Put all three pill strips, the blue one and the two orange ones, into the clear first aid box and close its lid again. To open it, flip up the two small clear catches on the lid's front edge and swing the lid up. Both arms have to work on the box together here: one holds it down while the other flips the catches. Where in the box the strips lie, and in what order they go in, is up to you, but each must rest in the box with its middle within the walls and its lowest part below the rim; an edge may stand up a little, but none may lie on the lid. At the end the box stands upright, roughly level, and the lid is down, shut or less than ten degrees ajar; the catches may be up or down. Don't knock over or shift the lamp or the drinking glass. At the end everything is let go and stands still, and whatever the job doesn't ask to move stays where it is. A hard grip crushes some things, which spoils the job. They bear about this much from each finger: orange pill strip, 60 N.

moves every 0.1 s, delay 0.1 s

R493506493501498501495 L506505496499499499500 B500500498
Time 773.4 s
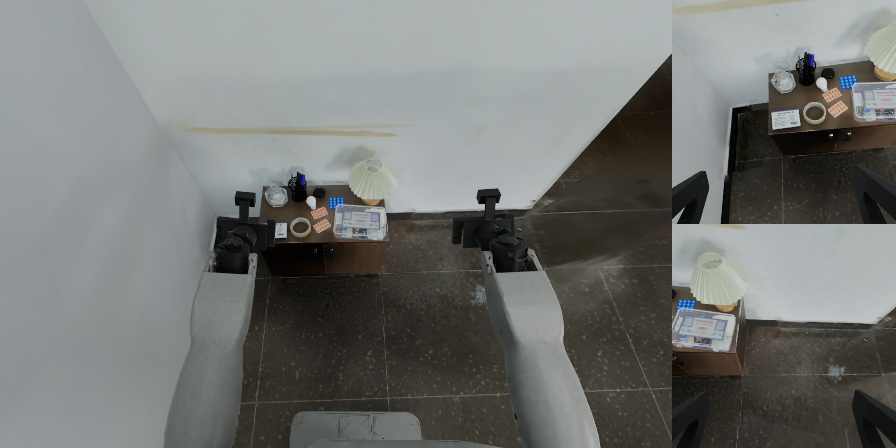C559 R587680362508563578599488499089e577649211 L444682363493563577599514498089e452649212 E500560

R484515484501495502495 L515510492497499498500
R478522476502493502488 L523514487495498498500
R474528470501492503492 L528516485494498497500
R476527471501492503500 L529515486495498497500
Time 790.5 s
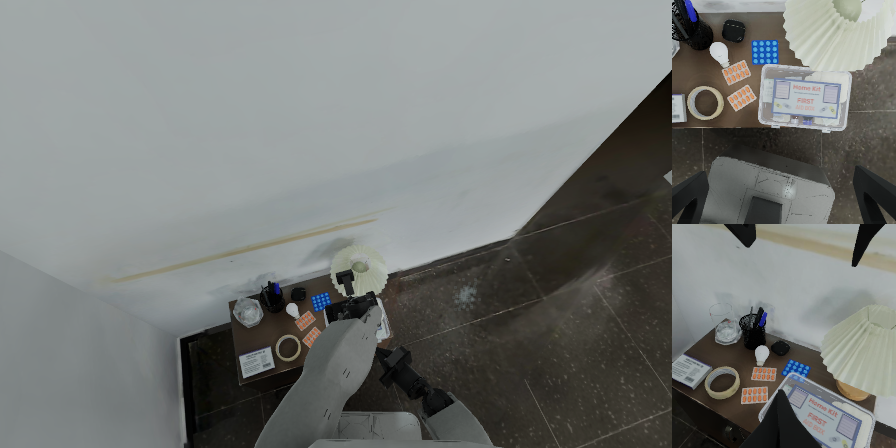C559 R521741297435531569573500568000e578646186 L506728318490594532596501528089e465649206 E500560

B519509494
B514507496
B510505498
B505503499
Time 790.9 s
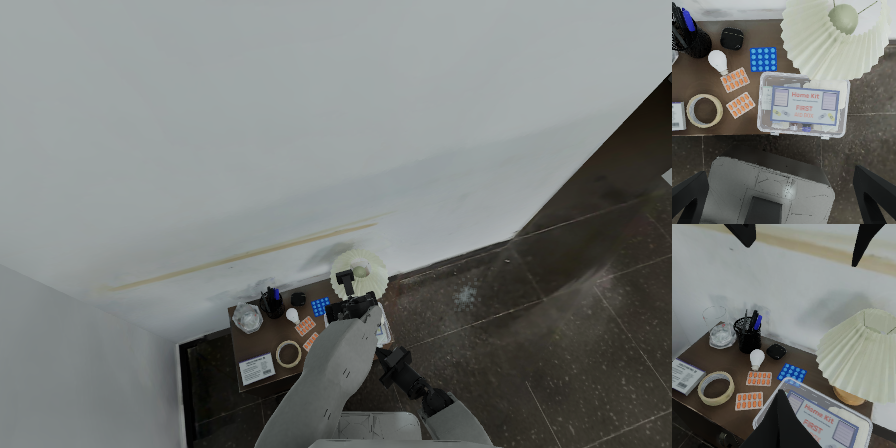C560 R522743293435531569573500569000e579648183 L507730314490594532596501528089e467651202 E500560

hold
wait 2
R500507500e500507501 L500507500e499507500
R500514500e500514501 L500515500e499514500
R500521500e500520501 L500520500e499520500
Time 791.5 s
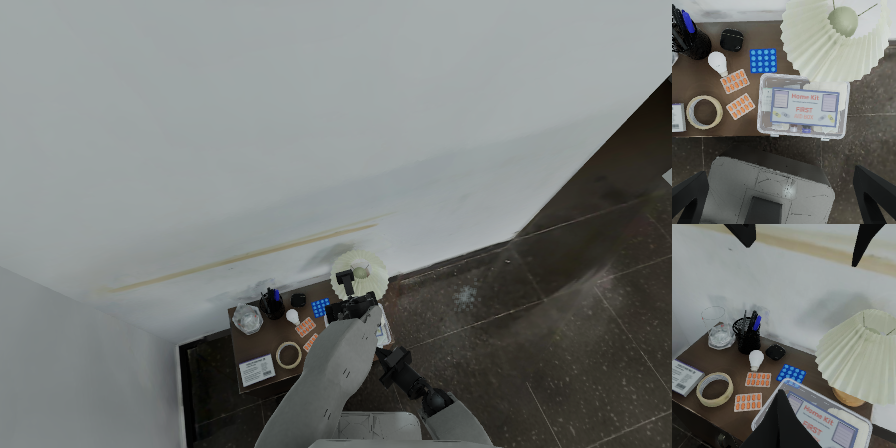C560 R520743292435531569573500568000e577648182 L505730314490594532596501528089e464652202 E500560

R499523500e500523501 L501523500e499523500
R499523500e500523500 L501523501e500523500
R500523500e500524500 L501523501e500523500
R500523501e500523501 L500523501e500523500
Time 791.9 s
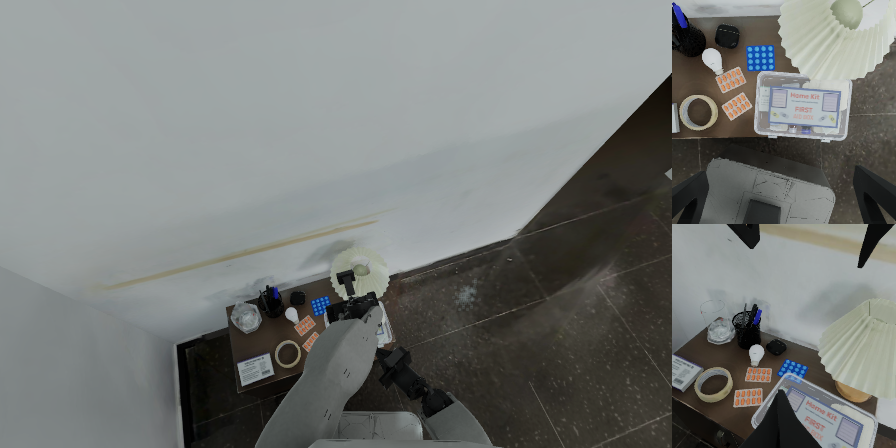C560 R521744290435531569572500569000e579649180 L507731312490594532596500528089e466652200 E500560

R501523501e500523501 L499523501e499523499
R500523501e500523500 L499523501e500523499
R500523501e499524500 L500523501e500523499
R501523501e500523500 L500523501e499523499
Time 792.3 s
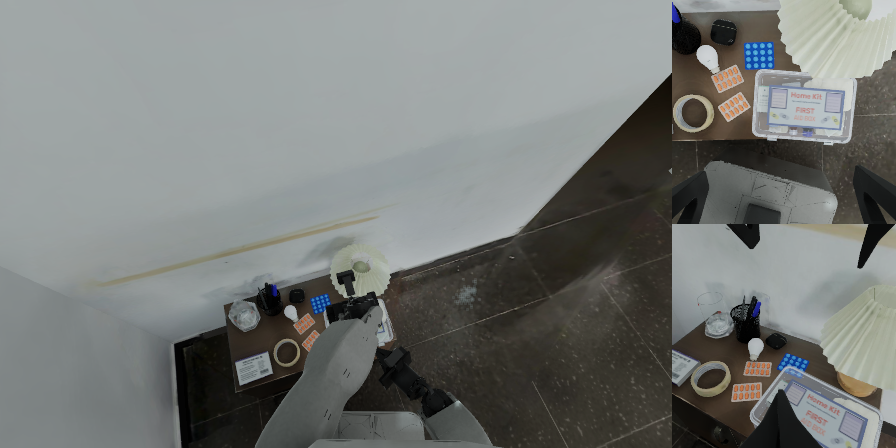C560 R516742290435531569573500569000e573647180 L502729312490594532596500528089e461650200 E500560

R500523500e500523500 L500523500e499523499
R500523500e500523500 L499523501e499523499
R501523500e500523500 L500523501e500523499
R500523500e500523501 L500523500e500523499
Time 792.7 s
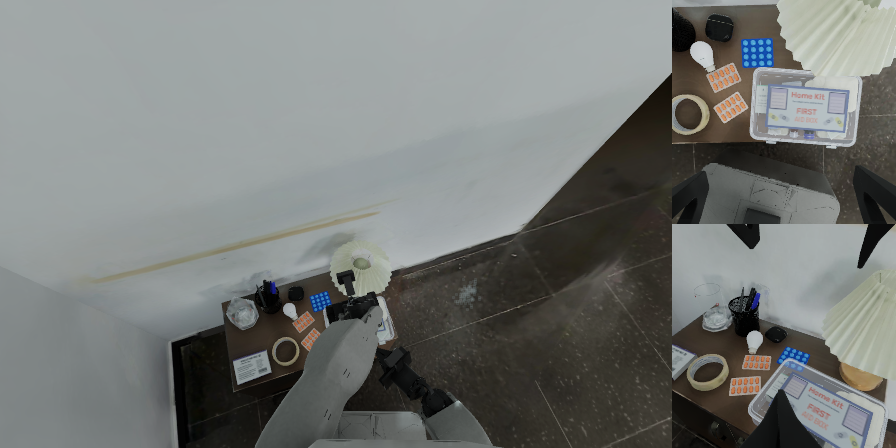C559 R516740292435531569573500569000e573645181 L502727313490594532596500528089e460648202 E500560

R500523500e500523501 L500523500e499523499
R500523501e500523501 L500523500e499523499
R500523500e499523501 L499523501e499523499
R500523500e499523500 L499523501e500523499
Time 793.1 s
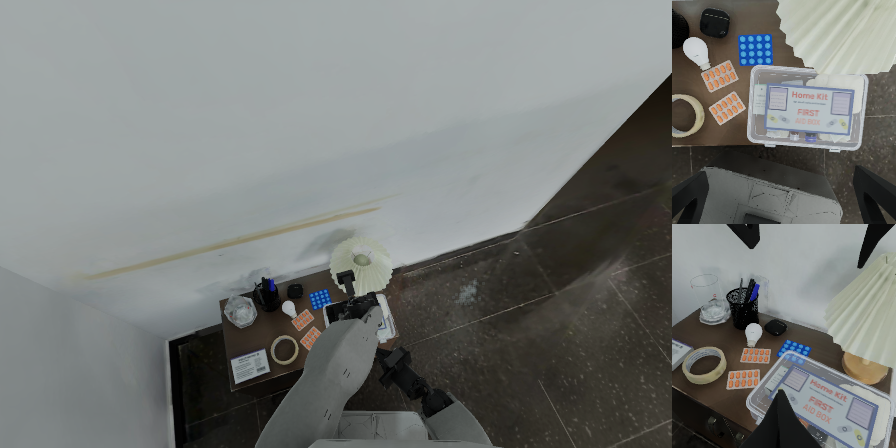C559 R522743296434531569572500569000e580648186 L508730317490594532596500529089e467651205 E500560

R500523500e500524501 L500523500e500523499
R500523500e500524501 L500523500e499524499
R501524501e500524501 L500523500e499523499
R500524501e499524501 L500523501e499523499
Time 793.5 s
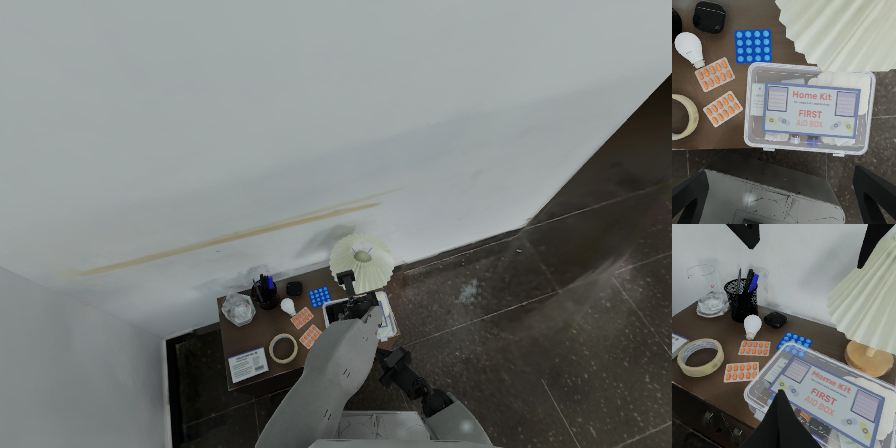C559 R521742296435531569573500569000e578647186 L507729317490594532596500528089e465651206 E500560

R500523501e500523501 L500523501e500523499
R500523500e500523500 L500523501e500523499
R500523500e500523500 L500523501e499523499
R500523500e500523501 L500523500e499523499
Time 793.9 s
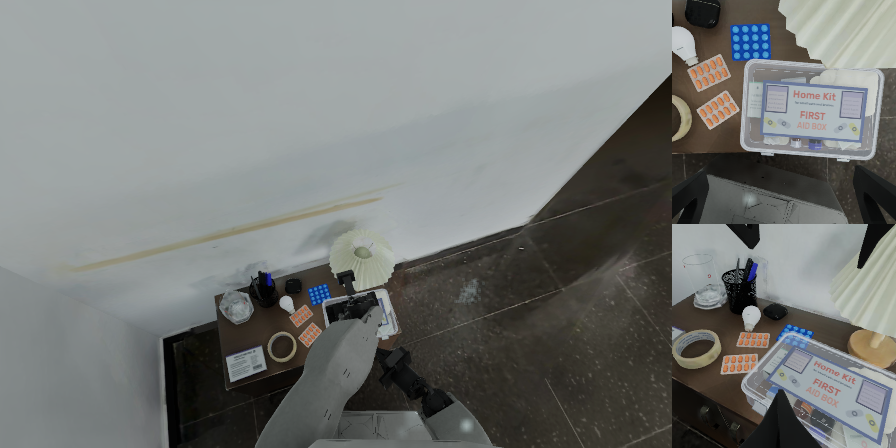C560 R518744294435531569573500569000e575649184 L504731315490594532596500528089e463652204 E500560

R500523500e500523501 L499523501e499523499
R500523500e500523501 L499523501e500523499
R500523501e499524501 L499523501e500523499
R500523500e500524500 L500523500e499523499
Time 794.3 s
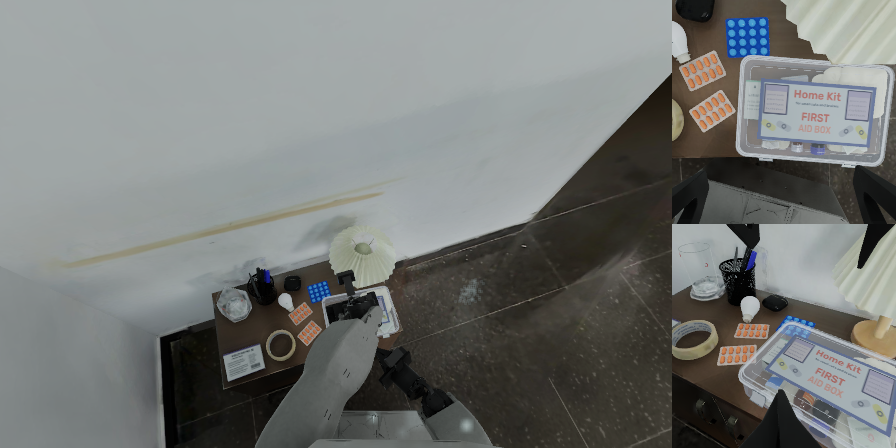C560 R521745294435531569573500568000e578650183 L508732315490594532596500527089e466653204 E500560

R500523500e500524501 L500523500e499523499
R500524500e500523501 L500523501e499523499
R500523501e499523501 L500523501e500523499
R500523501e499523500 L499523501e499523499
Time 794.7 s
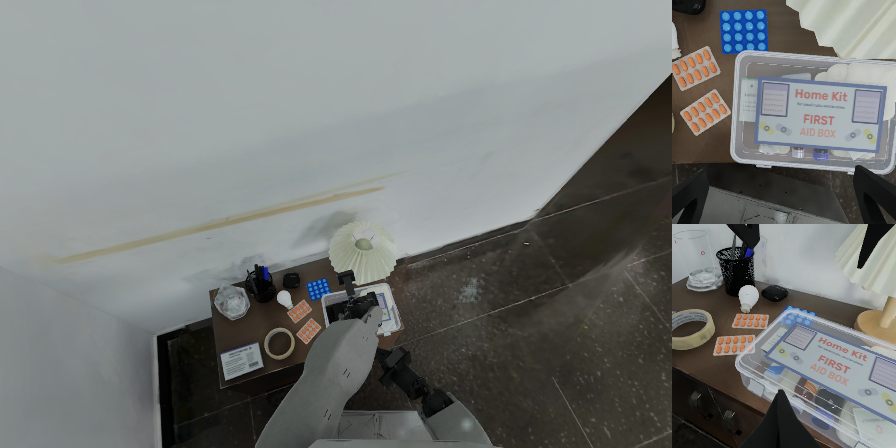C560 R526741295436531570573500568000e581646184 L512728317491594532596500527089e469649206 E500560

R501523501e500523501 L499523500e499523499
R500523500e500523500 L499523500e499523499
R500523500e500523500 L500523501e500523499
R500523500e500524500 L500523501e500523500
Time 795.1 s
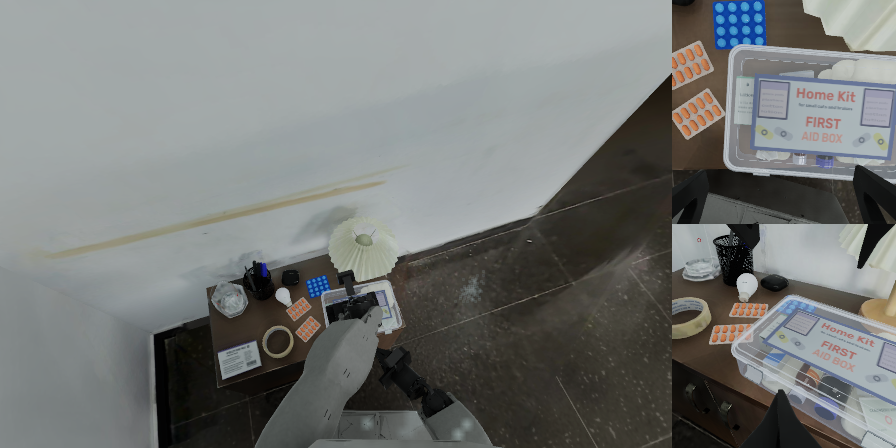C560 R520742293435531570573500568000e575647182 L506729315491594532596500527089e463651204 E500560

R500524500e500523501 L500523500e500523499
R500524500e500523501 L500523500e499523499
R500523500e500523500 L500523500e499523499
R500517501e500518500 L499517501e499517499
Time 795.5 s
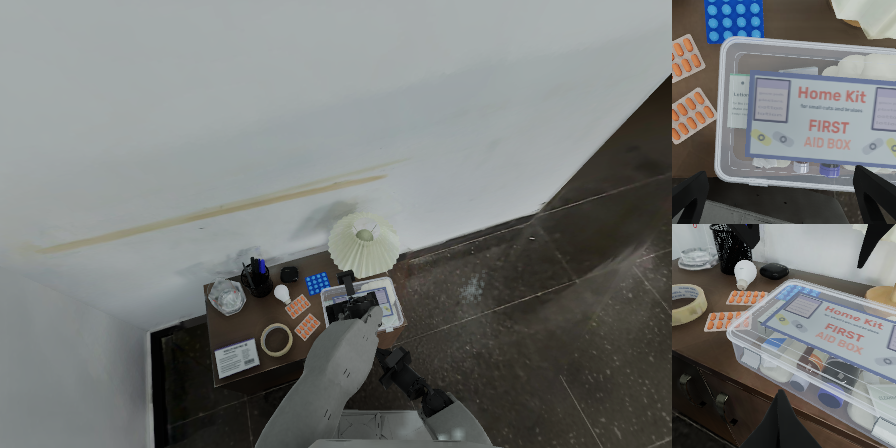C560 R520739297435531570573500568000e577643186 L507726318491594532596500527089e464647207 E500560

R500511501e500512501 L500511501e500511499
R500506501e500507500 L500506501e500507499
R500504501e500506500 L500504501e500506499
R500504501e500506499 L500503501e499507499
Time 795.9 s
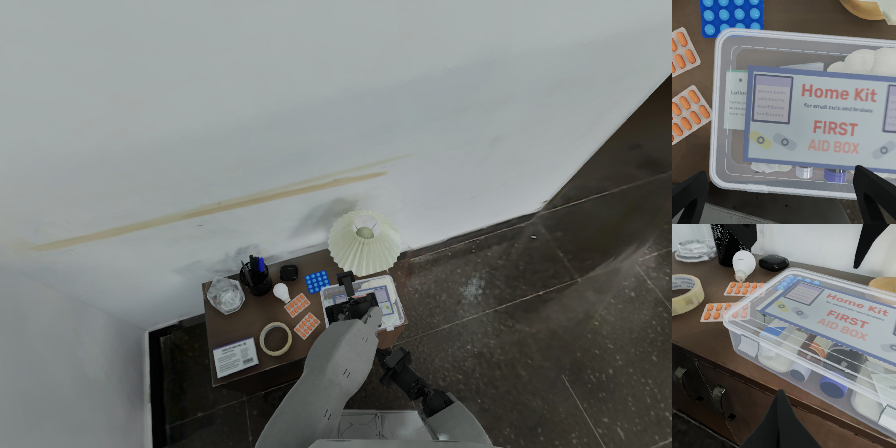C560 R522745292434532568572500569000e580649183 L507732313490594532596501529089e467653202 E500560

R500506500e500507499 L500505501e499507499
R500504501e500506500 L500504501e499506499
R500504501e500506499 L500504501e500506499
R500504501e500506499 L500503502e499507499
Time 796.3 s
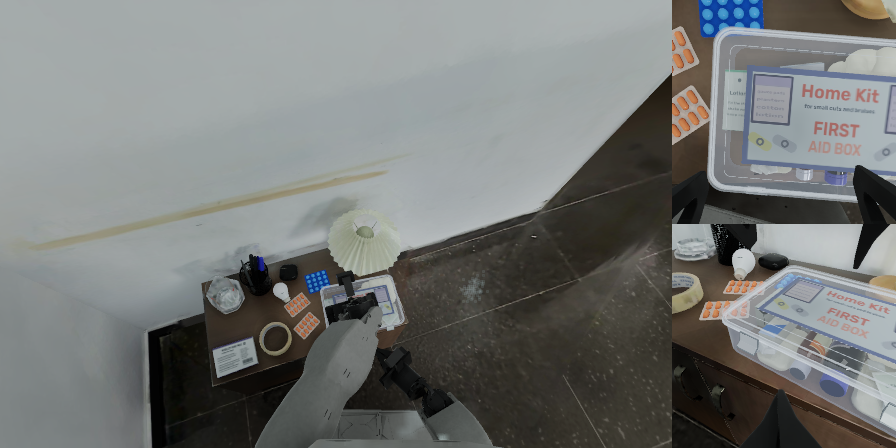C560 R523742294435532569572500569000e580646184 L509729315490594532596501528089e468649204 E500560

R499505500e500507499 L500505501e499507499
R499505500e500505500 L500504501e499505499
R500504501e500505500 L500504501e500505499
R500505500e500506499 L500503501e500506499
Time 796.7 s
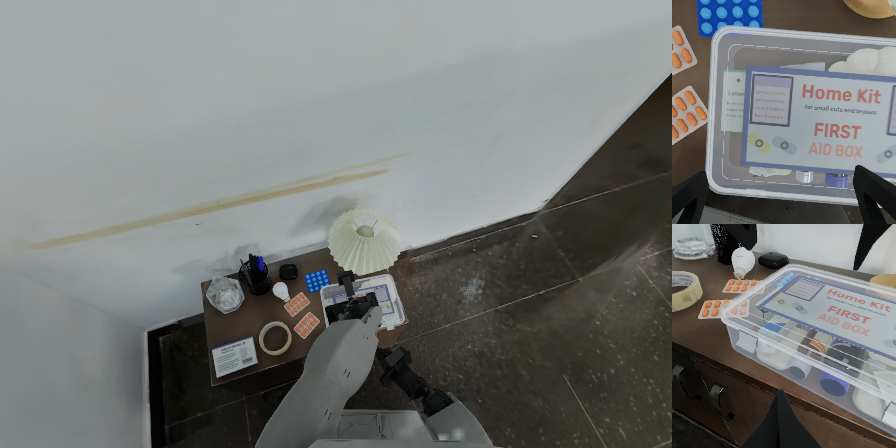C560 R523742294435532569572500569000e580646184 L509729315490594532596501528089e468649204 E500560

R499504501e500507499 L500504501e499507498
R500505500e500507499 L500505500e499507499
R500504501e500506500 L500505501e500506499
R500504501e500506499 L500505500e500506498
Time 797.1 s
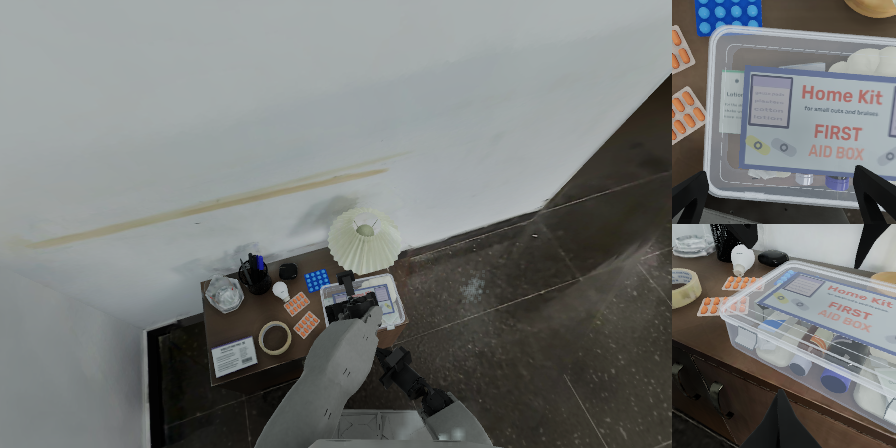C559 R522743295435531569573500568000e578647185 L508730316490594532596501528089e466651205 E500560

R500505500e500506499 L500504500e500507498
R500506500e500507499 L500505500e499507499
R500504500e500505500 L500504500e499505499
R500502501e500504500 L499502501e499504499
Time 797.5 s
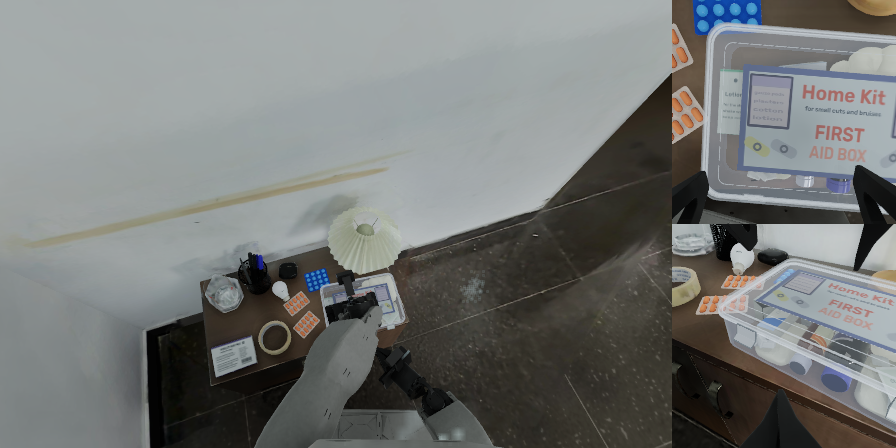C559 R522742295435531569573500568000e578647185 L508730316490594532596501528089e466650206 E500560

R500502500e500503499 Le500504499
R500502500e500504499 Le500504499
R500502500e500503499 Le500504499
R500502500e500503499 Le499504499
L500502500
R499502500 L500502500
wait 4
R496504501501499502500 L503512504
R492506501503498503500 L506522508
R487509502504497504500 L504525508
R483509503504497504500 L504521506e513501507
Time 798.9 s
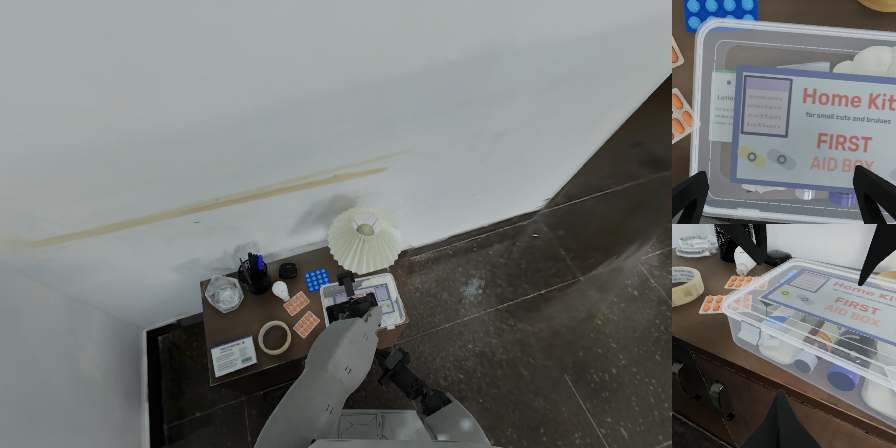C559 R521744295433528569572499569000e577648188 L508735318490594532596501528089e467650208 E500560

R482511504504497505500 L502514502e511501501
R482510505504497505500 L504508500
R489507504502498503500 L504505498
R491505505502499502500 L501504499
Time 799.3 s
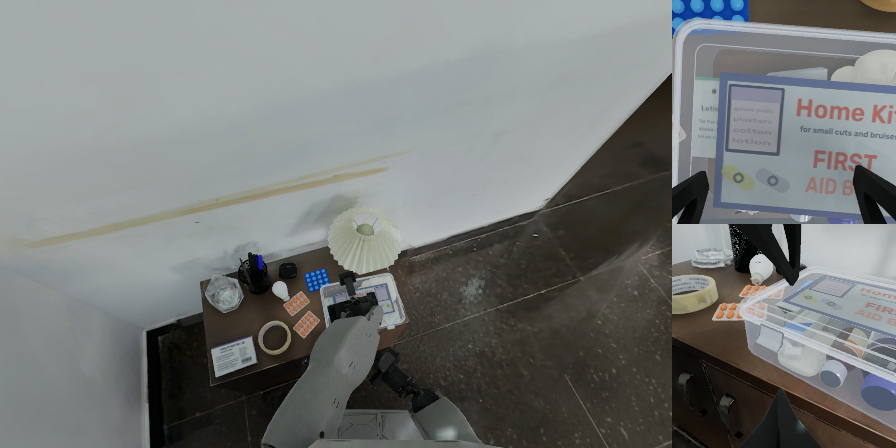C559 R514748296429520568569500572000e572650196 L509739319490594533596501528089e470650210 E500560

R492505503503499503500 L501504499
R491509499502498503500 L501504499
R492505501 L501504499
R494504504501499501500 L501503499
